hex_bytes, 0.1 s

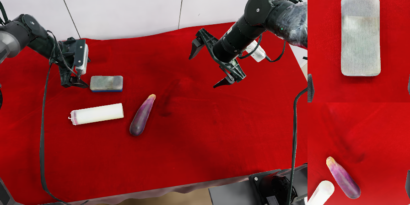R 146 535 355, -34 94 0, 63 23 -74, 99. L -223 620 401, 41 91 5, 4 4 -100, 89. Camera 715, 0 90 43, 100 0 0

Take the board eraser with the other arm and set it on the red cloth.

8008008008008008000068008008008008008001AB
